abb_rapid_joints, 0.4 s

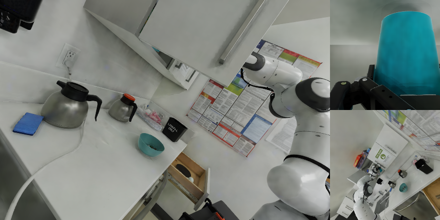R joints -34 24 65 -89 -28 161 6, 755 305 582, 77 44 -46, -50 87 0, 81. Camera 73 659 381, 70 -70 -15, -54 -65 53
MoveAbsJ [-33.6,23.6,64.5,-88.8,-28.3,160.8,6.4], vmax, fine, tool0;
g_MoveTo 81.2;

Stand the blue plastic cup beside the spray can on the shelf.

MoveAbsJ [-34.2,22.7,63.8,-91.6,-29.2,163.3,7.8], vmax, fine, tool0;
g_MoveTo 80.5;
